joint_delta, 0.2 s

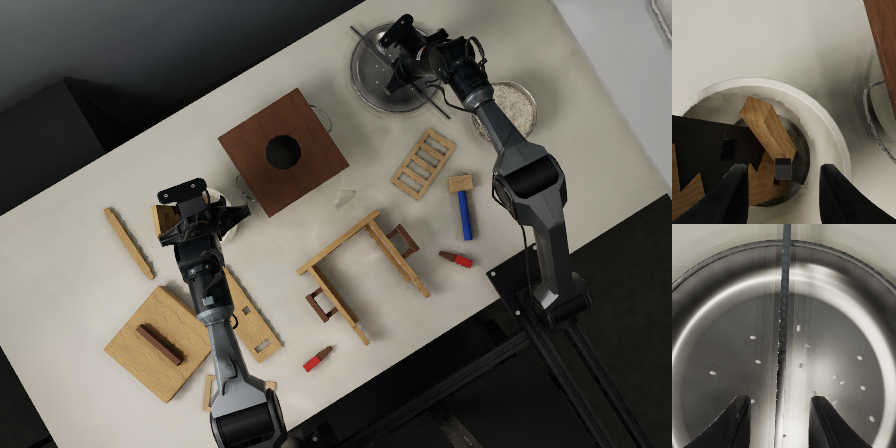R joints -3 138 -116 12 52 -25, 567 -303 71, 40 10 -91, 26 -97 1, 26. L joints -6 115 -102 0 57 -2, 483 180 168, 41 -9 -91, -20 -98 0, 32. Camera 247 52 1331, 8 -5 -100, -52 -86 0

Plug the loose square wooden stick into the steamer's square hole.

R500500500500500500501 L500498504500499500502
